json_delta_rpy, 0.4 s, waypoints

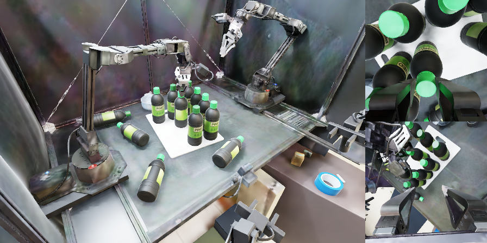R 46 -182 346, 9 57 -82, 52 -73 -44, 56. L 72 28 197, 2 0 -100, -86 51 -2, 28. Camera -570 479 604, 66 -47 -59, -58 -82 0

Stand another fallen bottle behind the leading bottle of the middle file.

{"right": {"position": {"x": 0.2, "y": 0.0, "z": 0.1}}, "left": {"position": {"x": -53.8, "y": 8.4, "z": -3.7}, "rotation": {"roll": 0.7, "pitch": 0.1, "yaw": -0.7}, "grip": 0.00}}
